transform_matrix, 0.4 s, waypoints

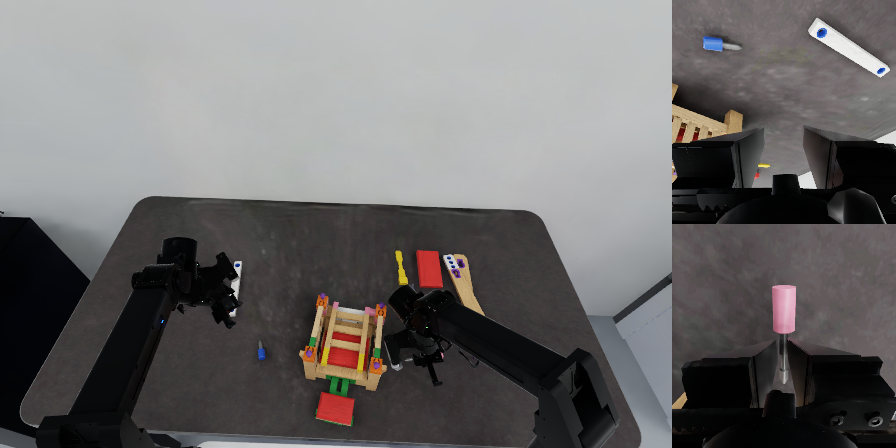R 262 -164 61, 4 -14 -99, -99 -17 -1, 7. L 336 276 166, 38 -35 -86, 78 61 10, 32. Camera -55 41 886, 66 1 -75, 4 -100 2
right matrix: 0.164 -0.986 0.038 0.262 -0.975 -0.168 -0.144 -0.164 0.148 -0.013 -0.989 0.061; gripper: 0.007
left matrix: -0.490 0.785 0.380 0.336 0.711 0.611 -0.348 0.276 -0.505 0.100 -0.857 0.166; gripper: 0.032

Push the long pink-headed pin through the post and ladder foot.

right matrix: 0.439 -0.891 0.112 0.250 -0.861 -0.453 -0.229 -0.157 0.255 0.005 -0.967 0.089; gripper: 0.000
left matrix: -0.518 0.781 0.349 0.332 0.695 0.622 -0.359 0.265 -0.498 0.056 -0.866 0.167; gripper: 0.033
